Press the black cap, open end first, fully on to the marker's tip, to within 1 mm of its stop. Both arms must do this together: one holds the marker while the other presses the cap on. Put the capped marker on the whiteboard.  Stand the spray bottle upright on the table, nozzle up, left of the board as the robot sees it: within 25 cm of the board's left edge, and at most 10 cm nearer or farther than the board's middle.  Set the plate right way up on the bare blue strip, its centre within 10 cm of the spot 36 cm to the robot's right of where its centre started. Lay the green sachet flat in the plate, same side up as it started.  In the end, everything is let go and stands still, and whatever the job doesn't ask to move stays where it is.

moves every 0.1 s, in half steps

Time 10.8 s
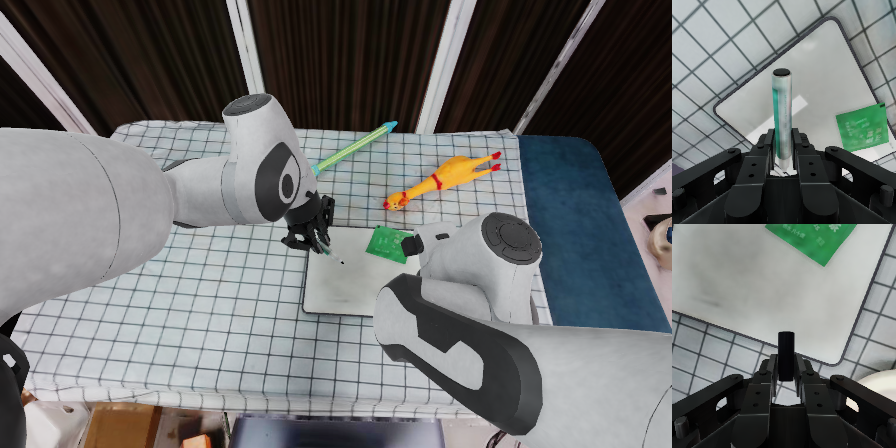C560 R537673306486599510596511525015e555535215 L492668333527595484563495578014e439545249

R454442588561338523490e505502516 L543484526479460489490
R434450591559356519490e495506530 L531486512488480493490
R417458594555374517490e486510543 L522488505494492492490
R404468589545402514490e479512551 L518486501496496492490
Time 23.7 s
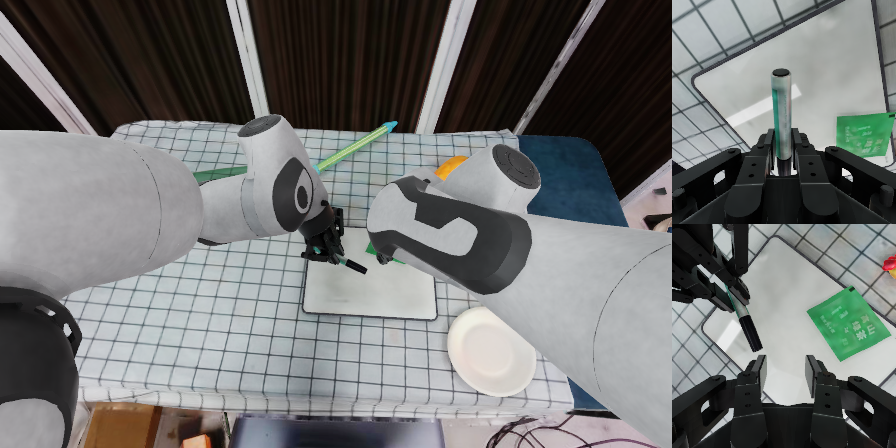C560 R528665327469595508582522554036e553538227 L501678330533592480547502588014e442549256

R587480468446588501500 L535606474
R569484475456570500500 L528586491
R547488480472542501500 L520560503504504496490
R533492480484520501500 L514542509506504496490
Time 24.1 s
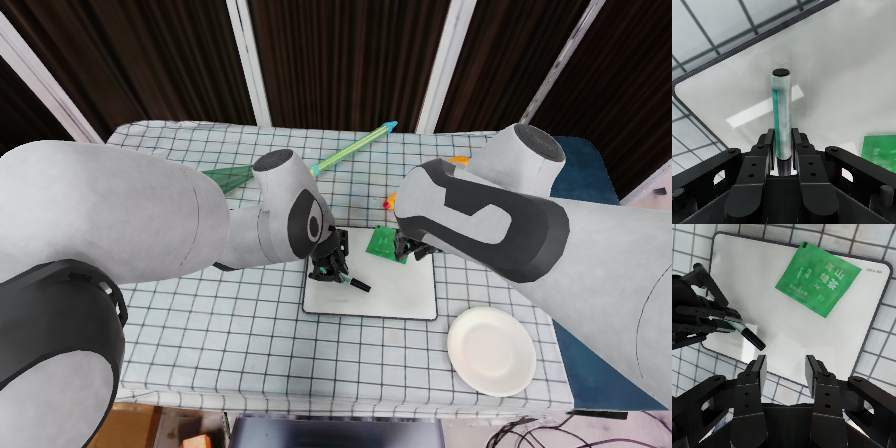C560 R535663326471596500594529517036e555538227 L503691326533592480547503588014e443553261

R525496483490506500500 L515524513506504496490
R521498481494502500500 L515514513506504496490
R521498481494500502500 L515508513506504498490
R521498483 L515508513506504498490
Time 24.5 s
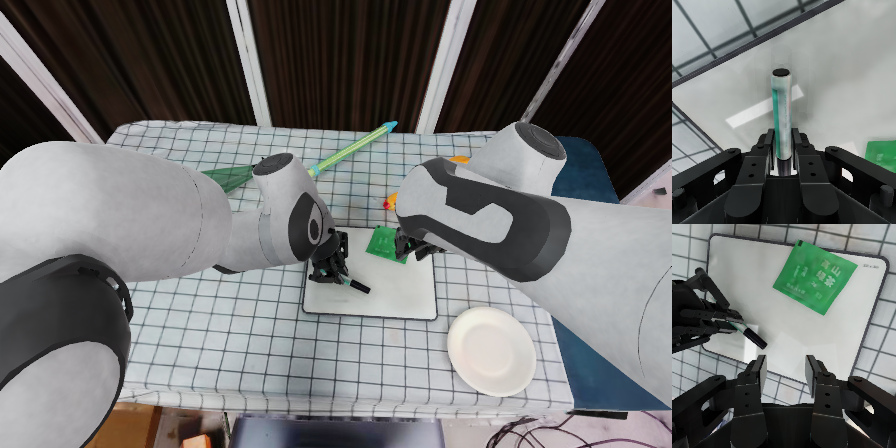C560 R535663326471596500595529514036e555538227 L503692326533592480547503588014e443554262

R521498483 L515508513506504498490
R521498483 L515508513504504498490
R521498483 L515508513504504498490
R521496483 L515508513504504498490
R519496485 L515508513504504498490
R515494489 L515508513504504498490
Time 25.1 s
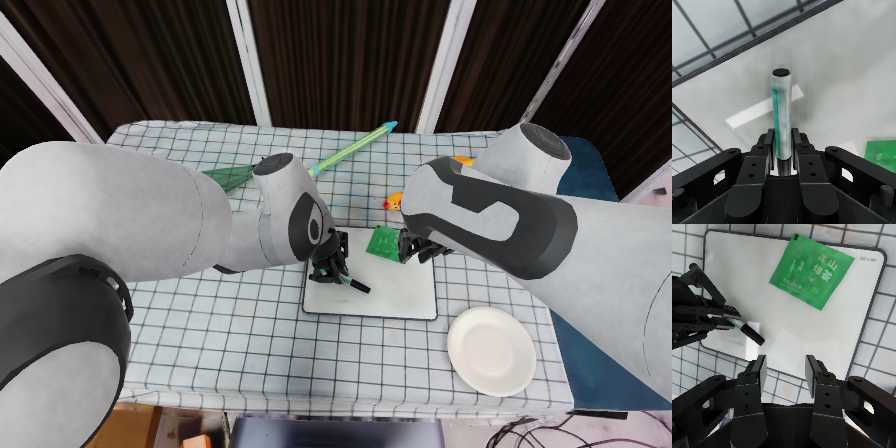C560 R537663325470595498595530512036e555538227 L503692326533592480547502588014e443554262

R510494492 L515508513504504498490
R508494492 L513508511
R508494492 L506506508
R508494492 L502504504
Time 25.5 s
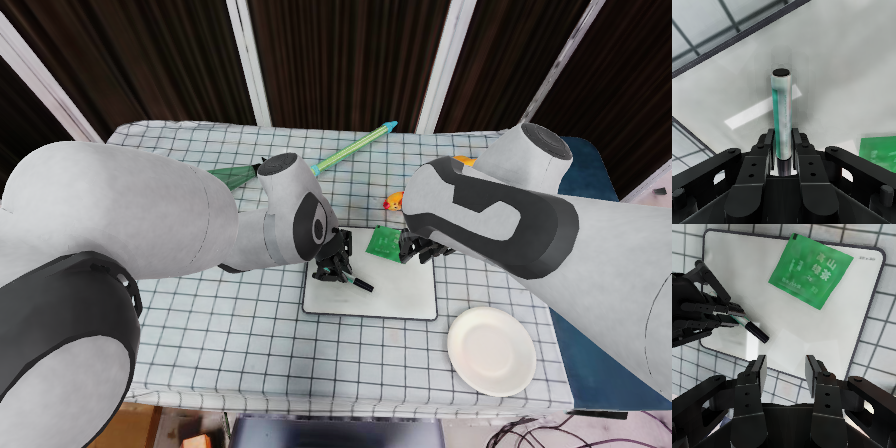C560 R537663325470595498595530512036e555538227 L505693327534592481548501588014e444555263

R508494492
R508494494
R506494494 L496498500
R502492496 L496498500
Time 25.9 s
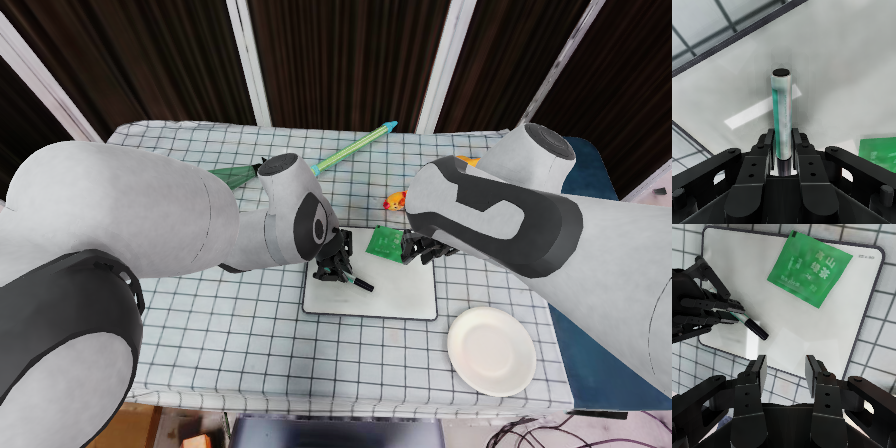C560 R538663324470595497594530513036e556538227 L505694327534592481548500587014e444556264

R500492496 L496498500
R500492496 L496498500
R500494496 L496498500
R500494496 L496498498
R500494496 L498498498
R500494496
R500494496
R500494496
R500494496
R500494496 L498496498500500500536
R500496496 L498496498500500500536
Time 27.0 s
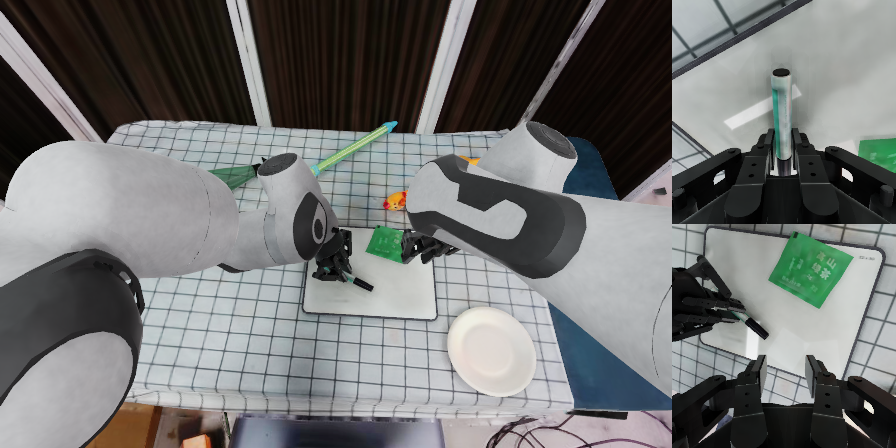C560 R538663324470595497594530514036e556538227 L505694327534592481548500588020e444556264

R500498496 L498496498500500500536
R502500496 L498496498500500500525
R502502494 L498496498500500500512
R502504494
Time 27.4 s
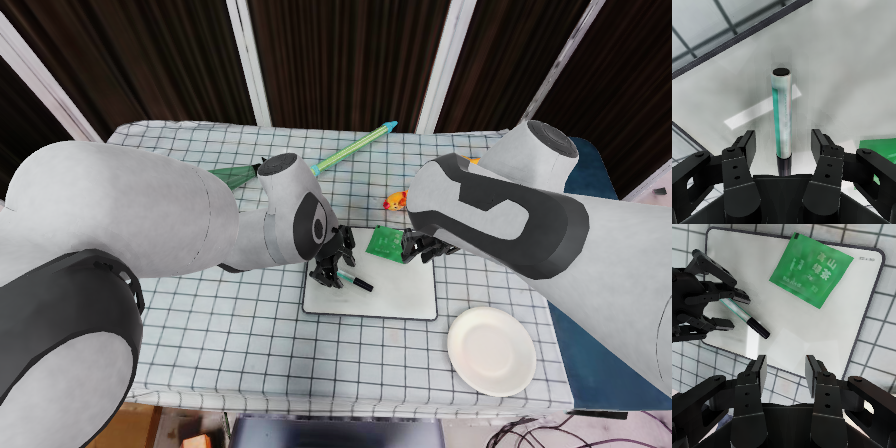C560 R538662324470595497594530514036e556537227 L505694327534592481548500588050e444556264

R502504496
R500504496
R500502496
R500502496
R500502496
R500502496
R501508486500502490500 L498474498
R505512478499502482500 L498452496
R504520464500506466500 L483422515506514500500
R500524456502508454500 L466400534512530501500
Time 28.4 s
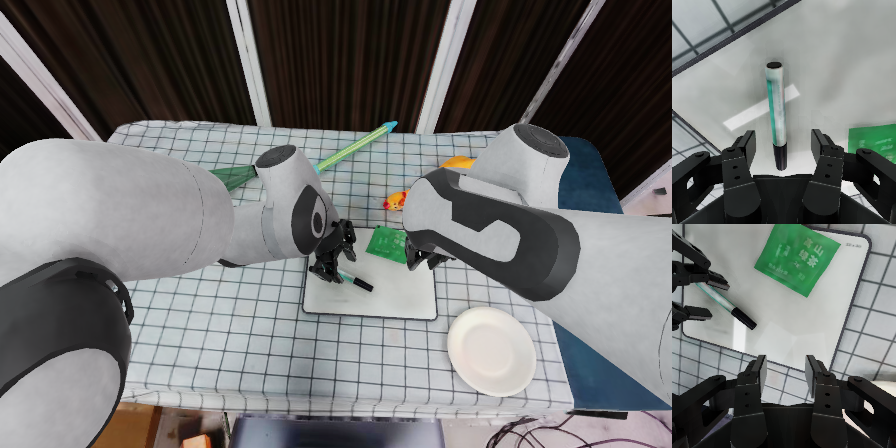C560 R541664321478597495596523514036e556537226 L505689329534592482549499587050e444554261

R491528448505510446500 L434418573522560503500
R487528443507510444500 L405444609530582505500
R487530443509510443500 L390476634532598506500
R491530442509508445500 L387500648530606509500
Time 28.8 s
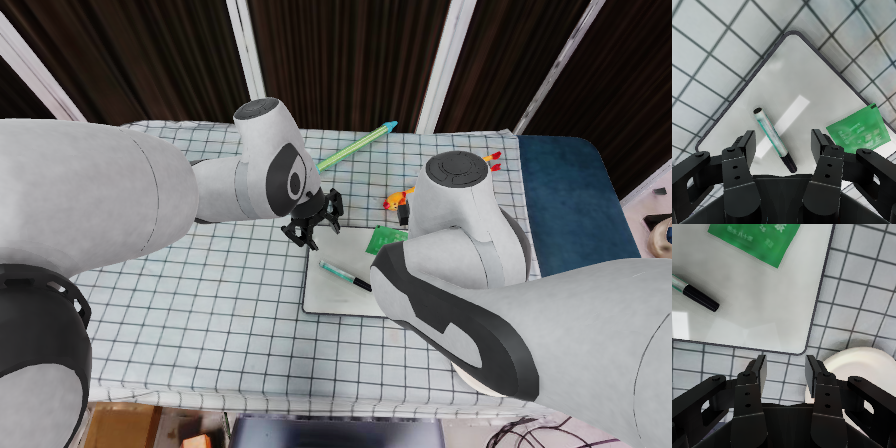C560 R543668312514599496599487511036e554536221 L491675343526596487581486557050e440551259

R493530444509508445500 L391514654526610509500
R495530442507508446500 L400524657524612509500
R495530440507508444500 L402526661521612511500
R493532442507508444500 L402524663519612511500
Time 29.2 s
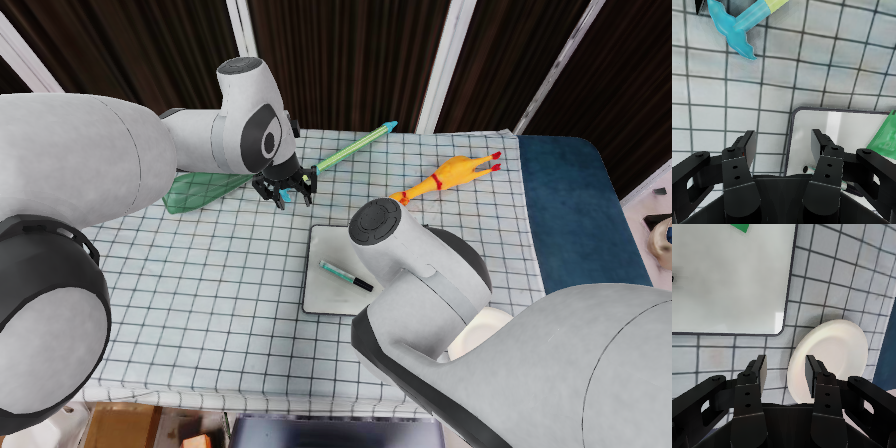C560 R545671303540592498591460507036e552536221 L477674362516598490599485508050e437557266

R491538444507508442500 L400522663515612513500
R489548446505508442500 L396518665513612515500
R491562448505506442500 L394518667509610516500
R496572452505506442500 L392520668507610518500
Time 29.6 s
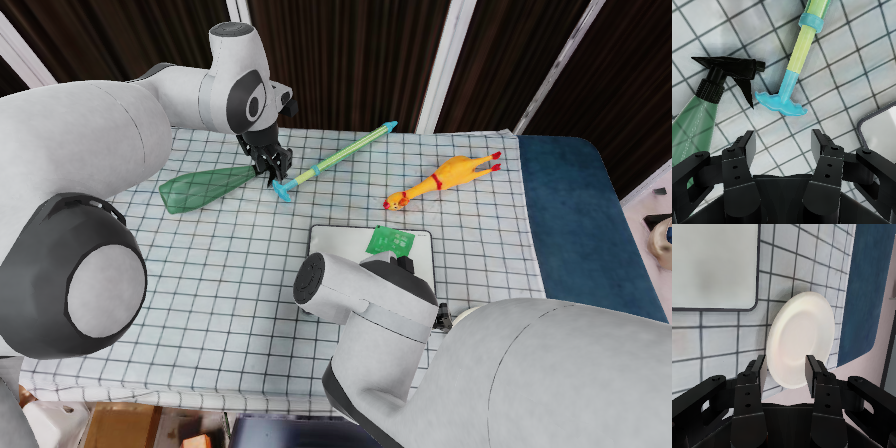C560 R547673293566575499575434502036e547537224 L462672383504600493586493449050e434570277

R508590468504504454500 L405550645505592516500
R517604481502504464500 L418578622503574514500
R520602495501504478500 L446598581500544510500
R520594503499504488500 L466604548498522508500
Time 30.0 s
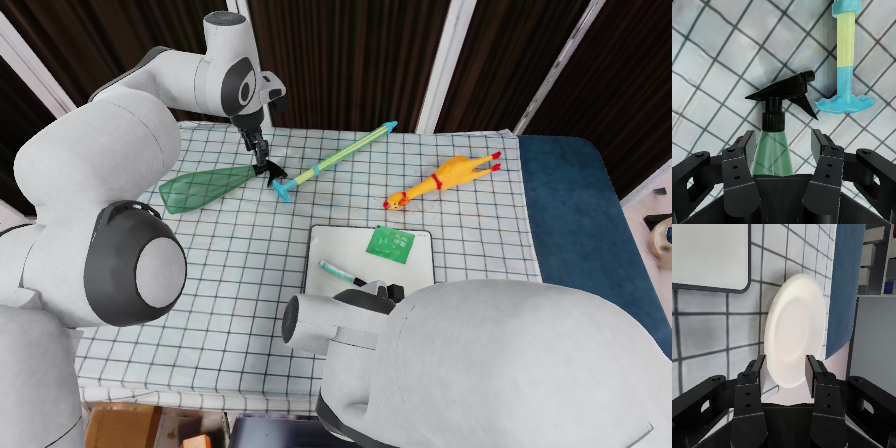C560 R551682287581559500559419500036e539543236 L449677400497600496556498417050e434589286

R508568510 L481576527500508508500
R495548512 L487546517500502508500
R485534513 L487518515502500508500
R481530511 L485506515502498508500
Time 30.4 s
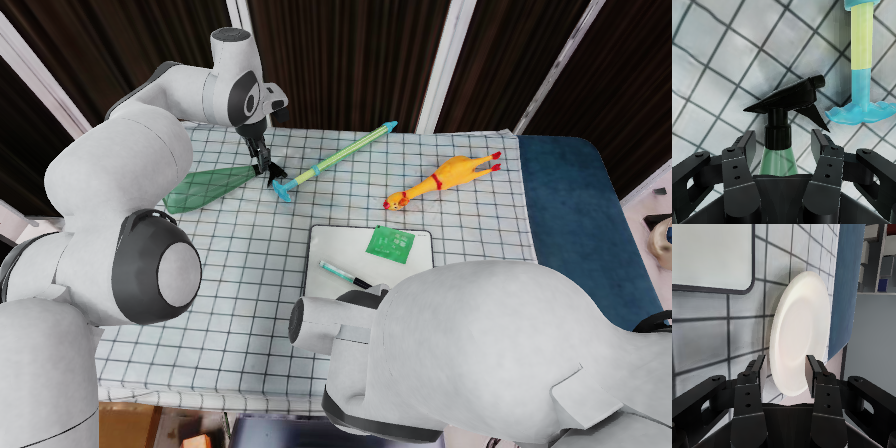C560 R554688287583556499556417500036e537547241 L450685402497600495553498415050e435597288

R482526509 L481506511502498508500
R486526505 L480512507500498508500
R488526503 L480516505500498508500
R488526501 L480516505498498508500
R488526501 L482516505498498508500
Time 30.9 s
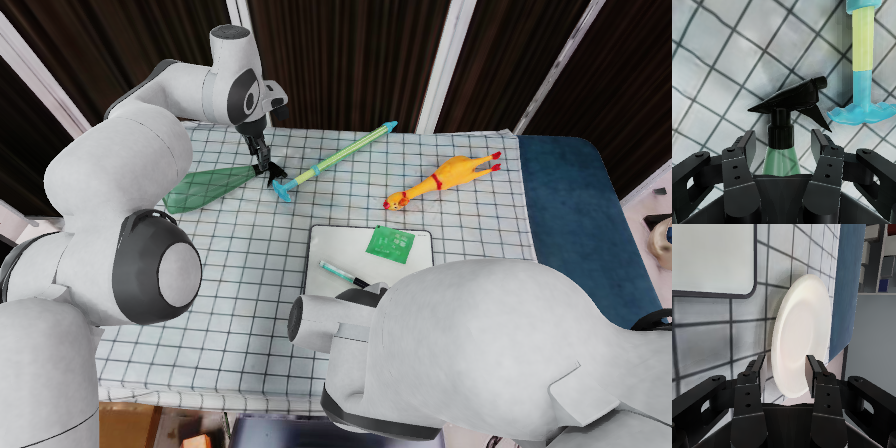C560 R554688288582557499557418500036e536547242 L449685402497600496553498415050e435597288

R488526501 L482516505498498508500
R490524500 L482518505500500508500
R492516502 L482518505500500508500
R496508502 L482520505500498508500
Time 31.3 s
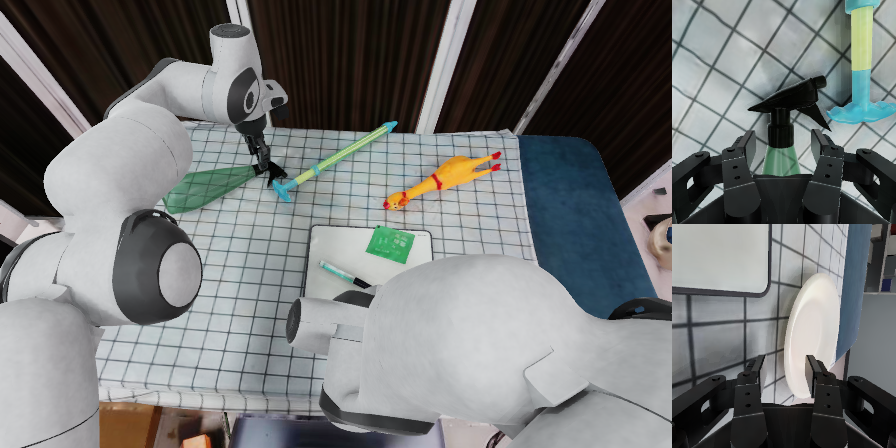C560 R553691288582557499557418500036e535549244 L449684402497600496553498415050e435597288

R498502504 L482520505500498508500
R500496502 L482520505500498508500
R500494502 L482520505500498508500
R500494502 L482520505500498508500
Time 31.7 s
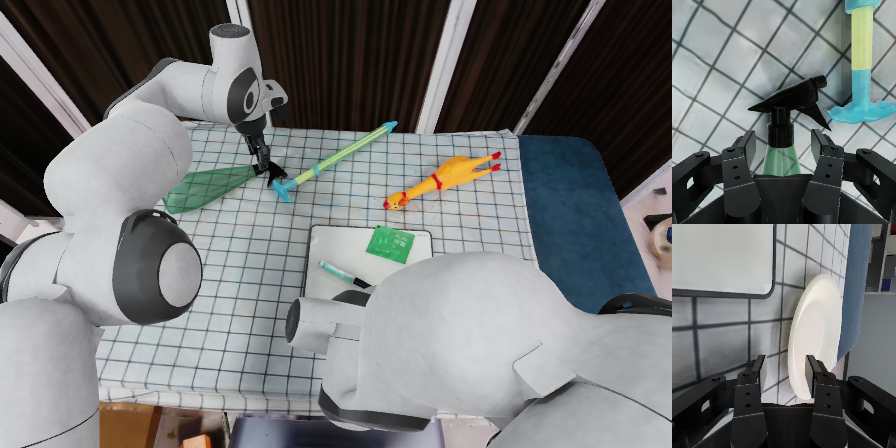C560 R552692288582557499557418500036e535549245 L449684402496600496552498415050e435597288

R500494502 L482520505500498508500
R502494500 L486518505500498506500
R502494500 L492514506
R502494500 L498506506
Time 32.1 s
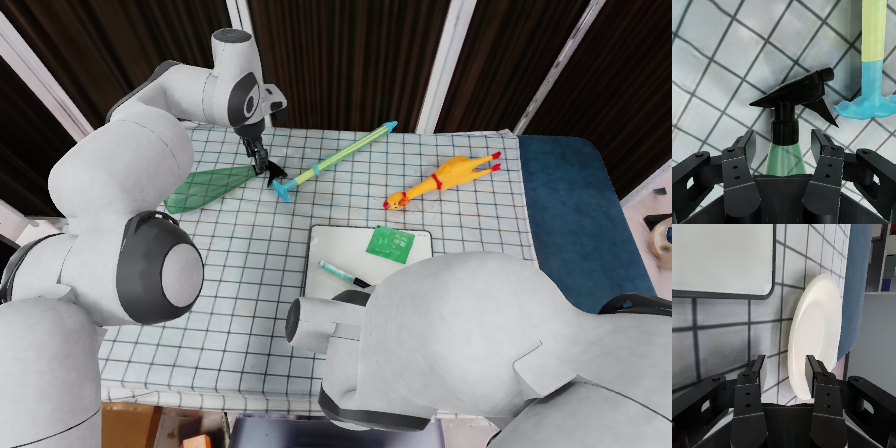C560 R552692288582557499557418500036e535549245 L447687402494600495552499415050e435599289

R500494500 L500500506
R500494500 L500498506
R500494500 L498498504
R500494500
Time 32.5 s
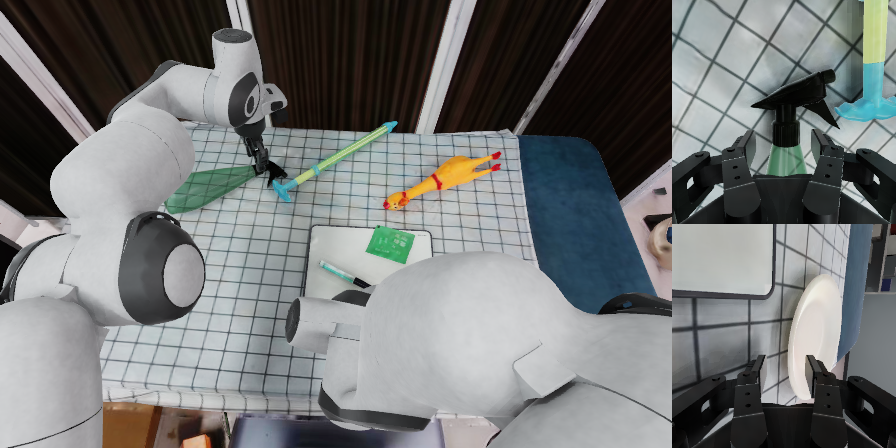C560 R552692288582557499557418500036e535549245 L447687403494600496552499415050e435599289

R502494500
R502494500
R514496501 L500518500
R524498503 L500530496
R526500501 L502534496
R528500497 L502536498
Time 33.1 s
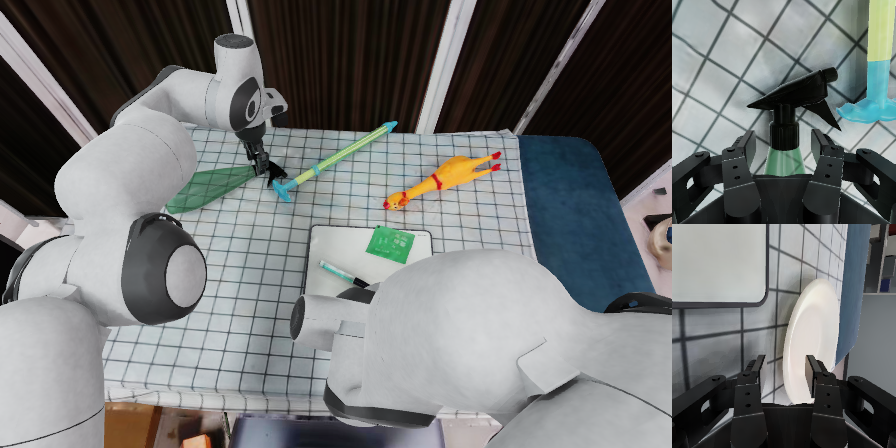C560 R555692290582557499557418499036e535549245 L447690402493600495553499415050e435601289

R526502493 L502532500
R524502491 L500528500
R523502489 L500524500
R519502489 L500516500
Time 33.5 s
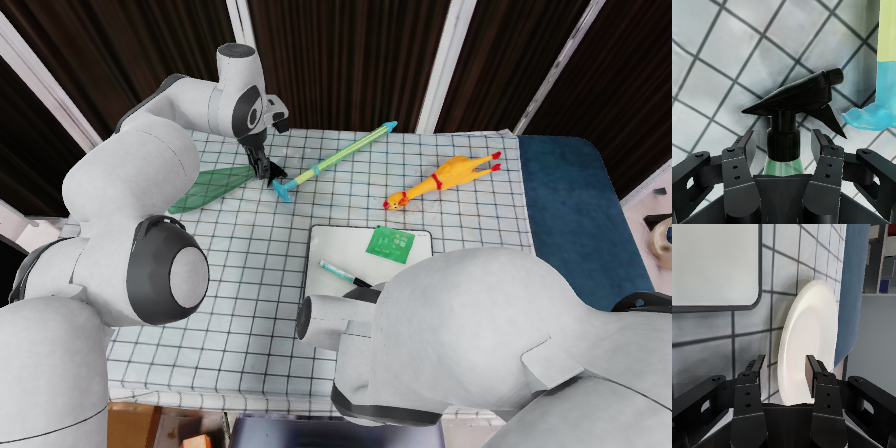C560 R557692290583556499556417499036e536549245 L447694402493600495553499415050e435602289

R519502489 L502514500
R521500489 L502512500
R526500491 L500512500
R523500489 L500512500
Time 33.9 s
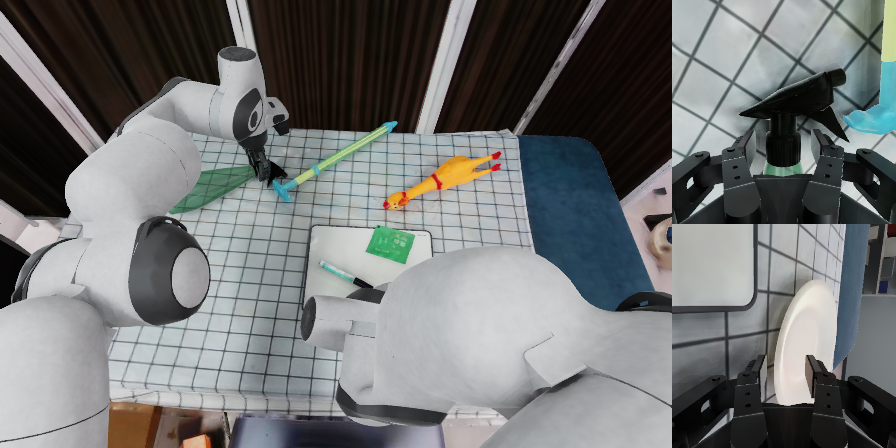C560 R559692290583556500556417500036e536549245 L447696402493600495553499415050e435603290

R519500489 L500508500
R515500487 L500506500
R513500487
R513500487
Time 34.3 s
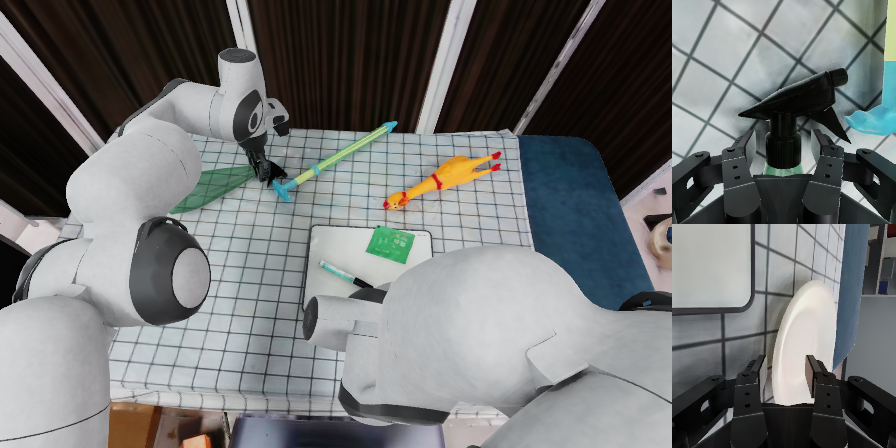C560 R560692290583556500556417500035e536549245 L447696402493600495553499415050e435603290

R511500487
R509498490
R505496490 L502502496
R504496492 L500500496
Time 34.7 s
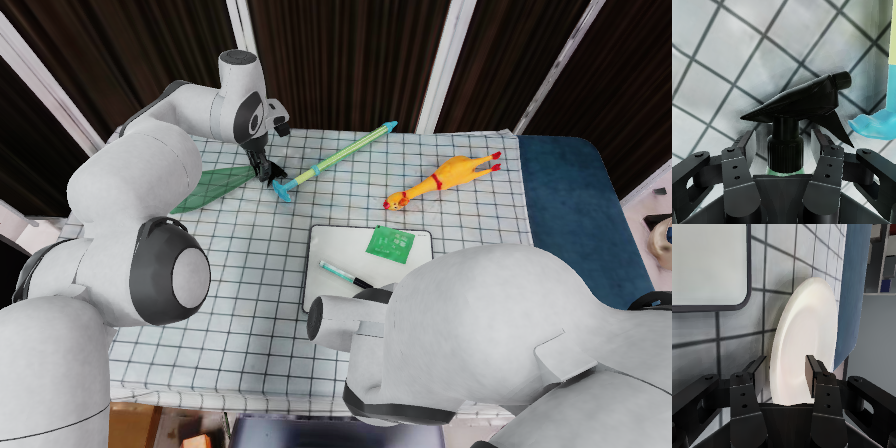C560 R561693289582557499557418500035e537549245 L447697402493600496553500415050e435603290

R502496492 L500498496
R502496492 L500498496
R502496492 L500498496
R502496492 L500498496
R502496492 L500498496
R500496494 L500498496
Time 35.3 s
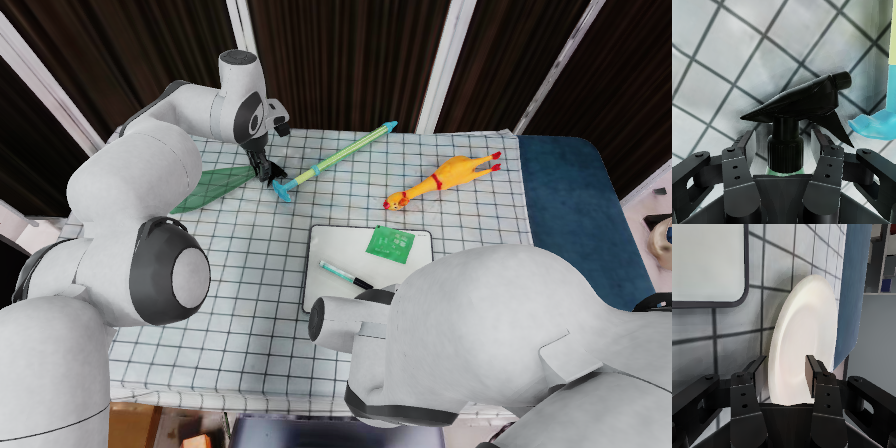C560 R562693289582557499557418500035e537549245 L447697402493600496553500415050e435603290

R498496496 L500498496
R496496498 L500498496
R496498500 L500498496
R496498500 L500498496
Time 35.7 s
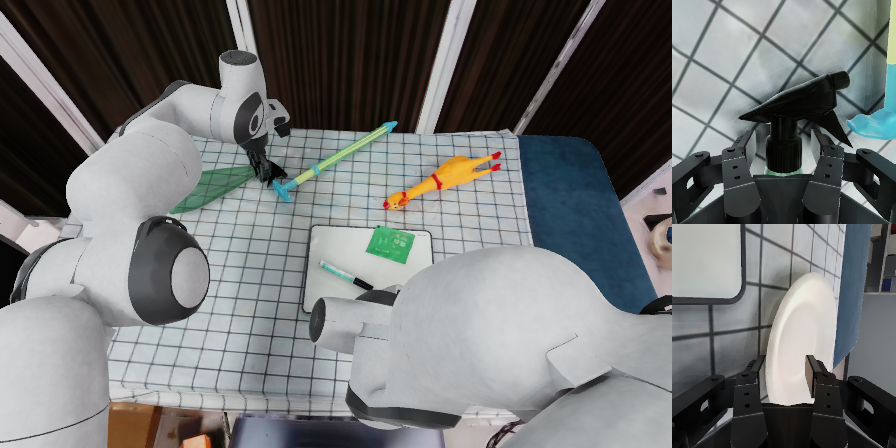C560 R562692288582557499557418499035e538549245 L447697402493600496553500415050e435603290

R496498500 L498498498
R496498500
R496498500
R496498500
R496498500
R496498500
R496500500
R496500502
R496500502
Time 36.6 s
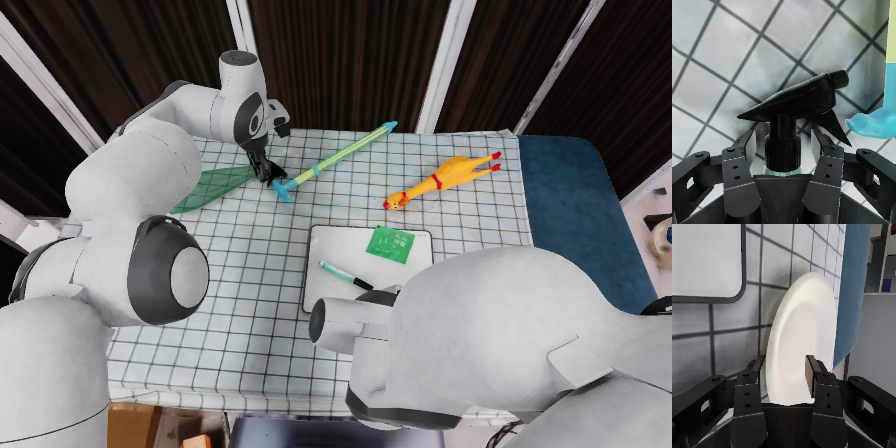C560 R562692288582557499557418500035e538548245 L447697402493600496553500415050e435602289

R496500502
R496500502
R496500502
R496500502 L504498500
R496500502 L504498500
